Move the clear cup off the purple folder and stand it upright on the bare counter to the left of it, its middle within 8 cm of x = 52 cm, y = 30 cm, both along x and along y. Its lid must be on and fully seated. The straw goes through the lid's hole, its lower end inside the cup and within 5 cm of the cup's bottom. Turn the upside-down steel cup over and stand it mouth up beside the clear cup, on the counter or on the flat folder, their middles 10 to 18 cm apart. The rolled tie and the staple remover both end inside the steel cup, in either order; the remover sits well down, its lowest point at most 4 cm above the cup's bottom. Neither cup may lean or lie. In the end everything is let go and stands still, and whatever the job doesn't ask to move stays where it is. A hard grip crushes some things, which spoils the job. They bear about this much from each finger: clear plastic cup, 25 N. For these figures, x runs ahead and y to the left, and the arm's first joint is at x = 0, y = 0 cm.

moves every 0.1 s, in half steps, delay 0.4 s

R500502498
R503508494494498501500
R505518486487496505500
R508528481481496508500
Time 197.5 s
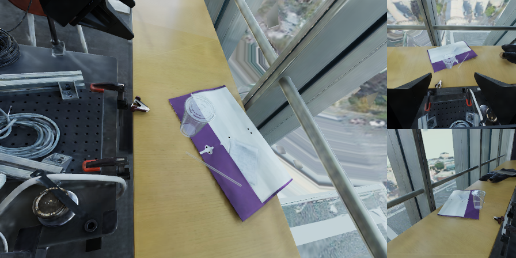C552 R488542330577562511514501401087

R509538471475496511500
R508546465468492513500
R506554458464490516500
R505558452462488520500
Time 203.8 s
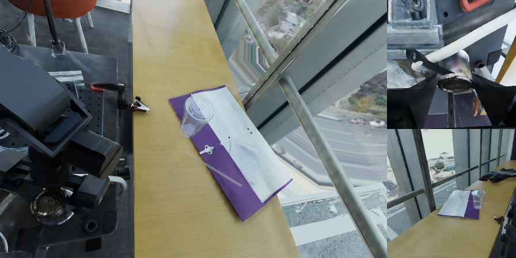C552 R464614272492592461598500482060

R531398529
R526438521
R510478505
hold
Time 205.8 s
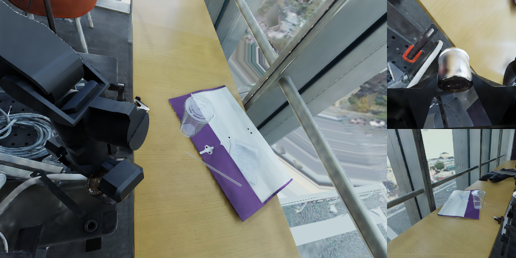C552 R488605282528593476575463445060

R544506539540520460490
R538500538540516462490
R532496540540514466490
R526490539539512470490
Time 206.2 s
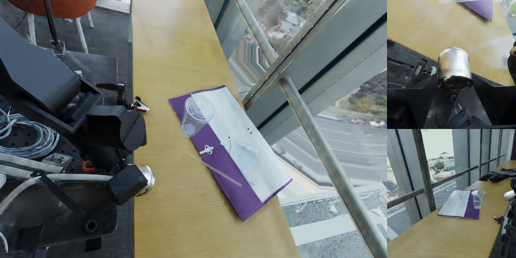C552 R499609288551585487550459424060

R518490538539508472490
R512486535537504476490
R509486533532502479490
R505486529528502481490
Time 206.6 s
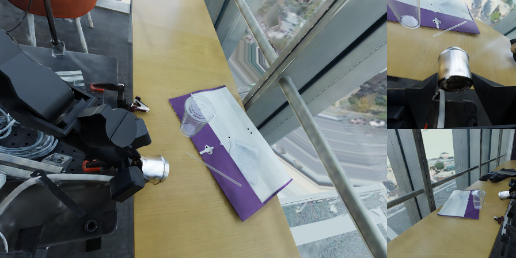C552 R506610296570571501530472409060

R501488524526502485490
R500488520521500488490
R500488516515498492490
R499494510508498497490
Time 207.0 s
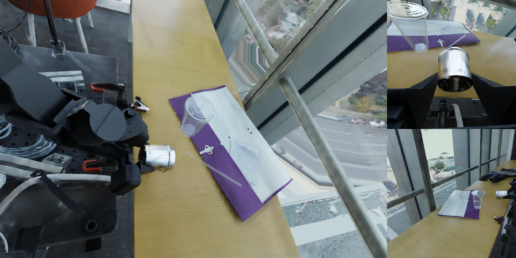C552 R509607302581557513522490403060

R500498504
hold
hold
hold
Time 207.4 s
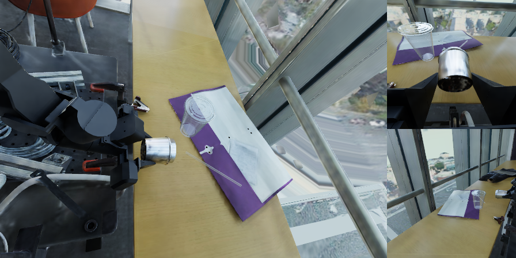C552 R509605306585549519521501402060

R502496502
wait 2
R502516500
R504552500
R502576498
R498566500
R498532500
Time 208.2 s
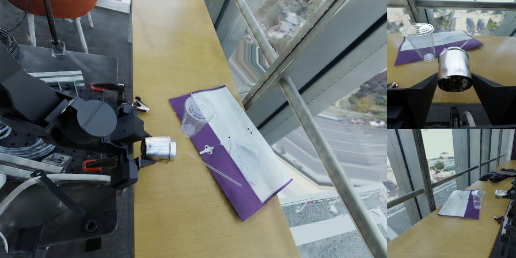C552 R509606306585549520522502402060

R498508500
hold
hold
hold
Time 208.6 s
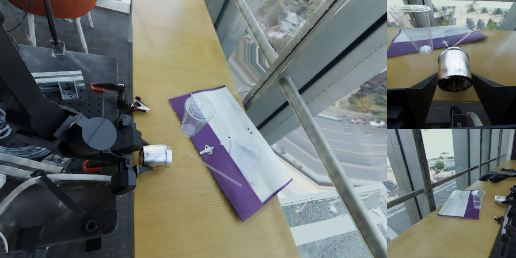C552 R509617306585549520522502402060

R500500500500502500527
R500500500498502500527
R500502500496500516526
R500504500493500531505
R502504500490500539500
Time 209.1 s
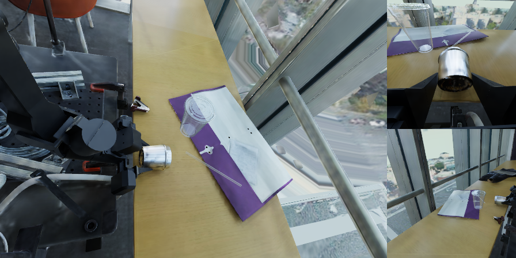C552 R509618306585549520522502402060

R500506502490502541500
R502504498490502541500
R502504500492500541500
R502504500492500539500
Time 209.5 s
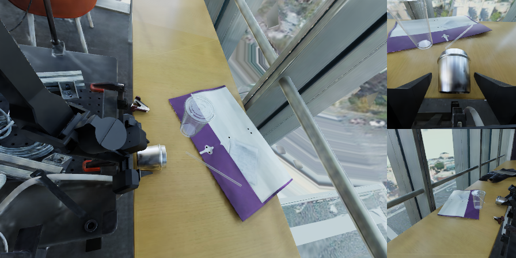C552 R509618306577561518522502402086

R500504500490500539500
R500504502490500541500
R500502500490502541500
R500504500492502541500
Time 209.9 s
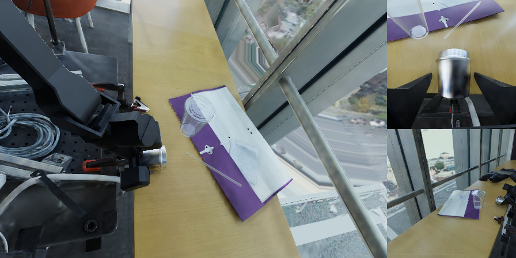C552 R510619306557581514521502402086

R502502500492500539500
R500502500490500539500
R500504500490500541500
R500504500490502541500
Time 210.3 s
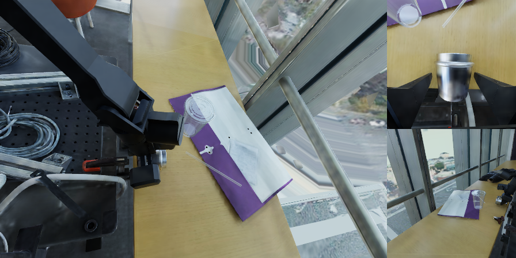C552 R510619306532594508521501402086

R498502502490502541500
R500502500490500539500
R500500500490500539500
R500502502494500523500
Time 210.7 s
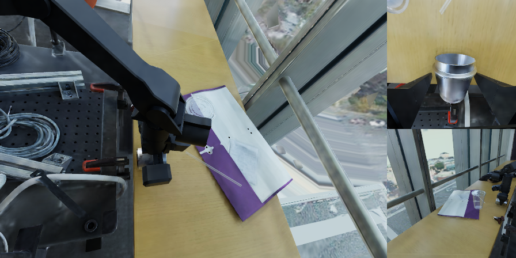C552 R511620306505600502521501402086

R498500500497500508500
hold
hold
hold
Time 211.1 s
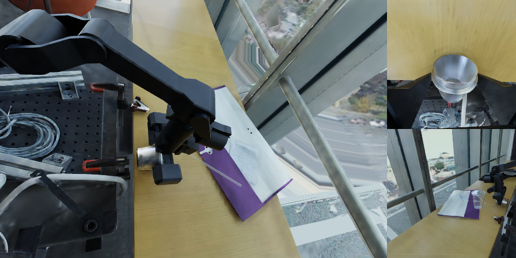C552 R511620306479598496521500402086

hold
hold
R500500502500500500460
R500500500500500500460
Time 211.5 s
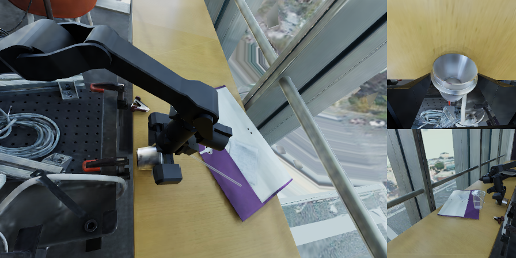C552 R511621306478597495520500402086

R500502500500500500460
R500500500500500500460
R500500498500500500460
R500500500500500500460
R500488500
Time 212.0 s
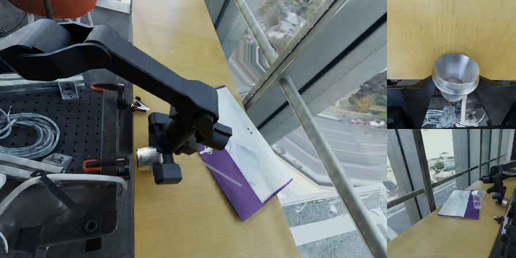C552 R511621306478597495520500402064

R500478500
R498470520507494487490
R496468542515490473490
R497474544515490475490
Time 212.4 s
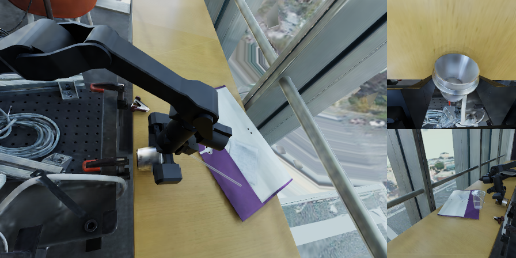C552 R511621306478597495520500402064

R496482534510494485490
R493484525505496492490
R493484525505496492490
R499484528505496488490
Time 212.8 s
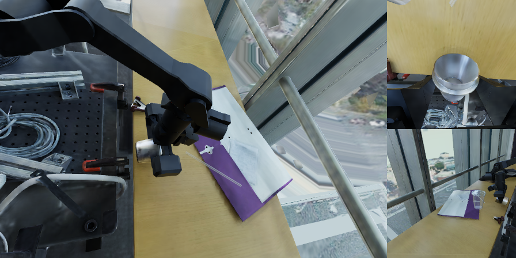C552 R510615311488599500525503403064

R497484526507496491490
R495486526505496490490
R498490520505498494490
R498490520505498492490
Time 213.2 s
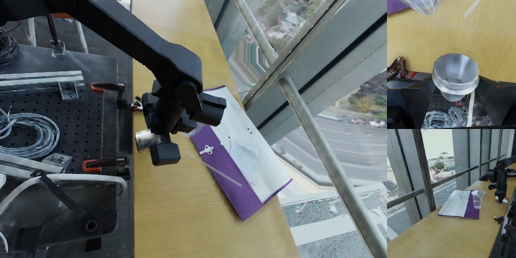C552 R509612317494600504528505404064

R498488522505496492490
R495488526505496490490
R497488530505496488490
R495488528505496490490
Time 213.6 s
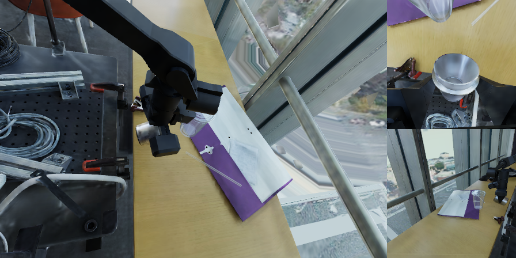C552 R508609321500600507531507405064

R495486528505496490490
R497488528507496491490
R497490526507496491490
R497488526505496490490
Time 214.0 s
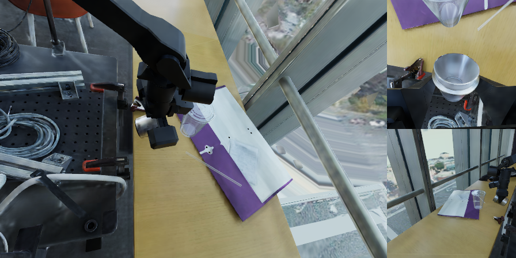C552 R507607326506599511533508406064

R497486526505496490490
R495488530507498491490
R495488530507496489490
R495488528505496488490
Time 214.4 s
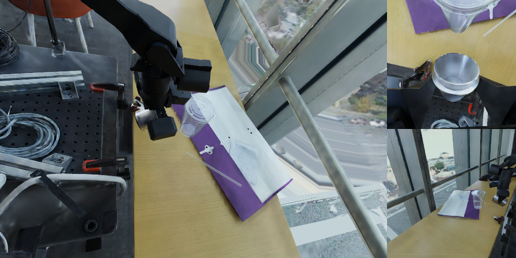C552 R507605331512598515537510407064

R497490526505496490490
R497492526505496490490
R495496528507496491490
R495496530507496491490
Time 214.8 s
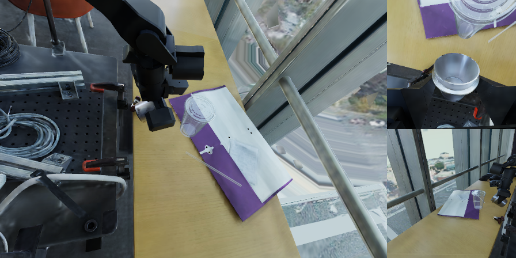C552 R506603337518596519539511409064

R497496532507496489490
R497496532505496488490
R495498530505496490490
R496498522505496492490
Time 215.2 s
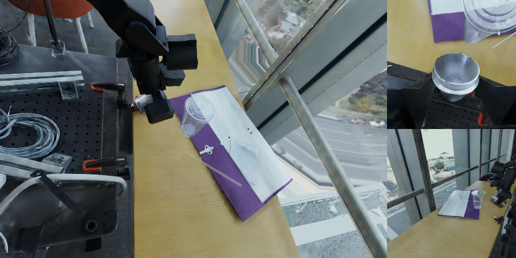C552 R505602342524594523543511410064

R498496522505496492490
R497496524505498490490
R495496530507496489490
R495500532507496491490
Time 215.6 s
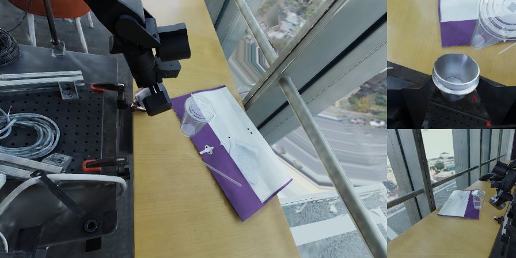C552 R504601348529592528546512412064

R495498530507496491490
R495498530507496491490
R496498522505496492490
R498498522505496490490
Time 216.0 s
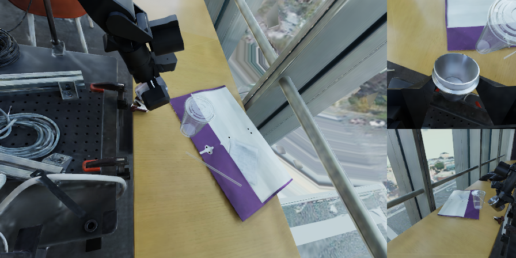C552 R503601353535588532549512414064

R497498526505498490490
R495498530505496490490
R495496532507496489490
R495498532507496489490
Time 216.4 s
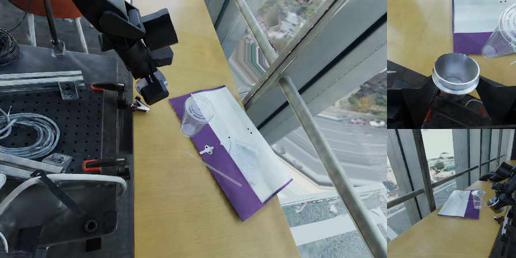C552 R502601358539585536552512415064

R495498530505496488490
R498496522505498492490
R498500520505498492490
R497500526505496490490
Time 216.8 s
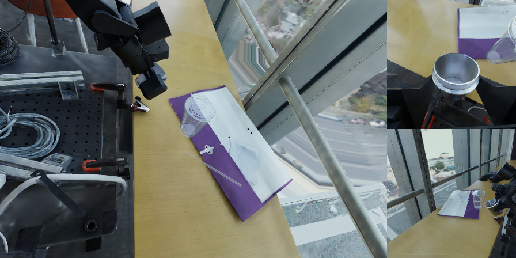C552 R501601364544580541555512417064

R495500530505494488490
R495498530507496489490
R495500530507496491490
R497500530507496491490
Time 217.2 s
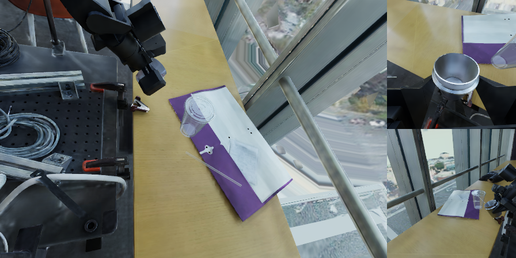C552 R501600369548576544557511419064

R498500522505498492490
R498502522505498492490
R495504526505496490490
R495504528505496488490
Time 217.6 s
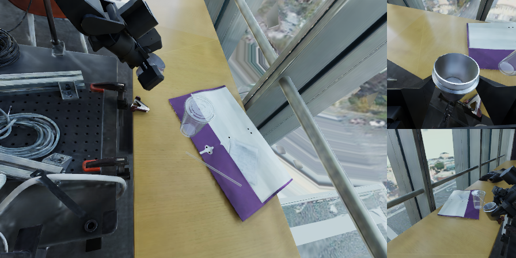C552 R499601375551570549561511421064

R495502530507496489490
R495504530507496491490
R497504528505496490490
R498504522505498492490
